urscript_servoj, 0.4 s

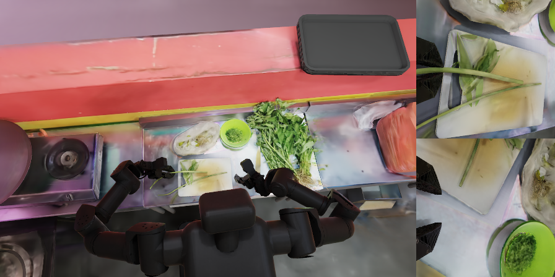R joints -4 -55 40 -129 -72 46 -39, 325 -150 73, 47 24 -85, 46 -89 0, 44. L joints -25 62 -52 -96 15 11 -50, 371 220 52, 4 -57 -82, -100 -7 0, 7. Camera 23 41 1424, 36 -2 -93, -10 -99 -1
servoj([-0.0770, -0.9669, 0.6938, -2.2452, -1.2567, 0.8063, -0.6806]) # right
rq_move(138) # right
servoj([-0.4286, 1.0889, -0.9079, -1.6729, 0.2539, 0.1932, -0.8777]) # left
rq_move(235) # left

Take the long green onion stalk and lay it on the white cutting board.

servoj([0.1181, -0.9538, 0.5562, -2.2426, -1.3783, 0.6707, -0.8875]) # right
rq_move(130) # right
servoj([-0.4241, 1.0660, -0.9142, -1.5951, 0.2373, 0.1340, -0.8838]) # left
rq_move(243) # left
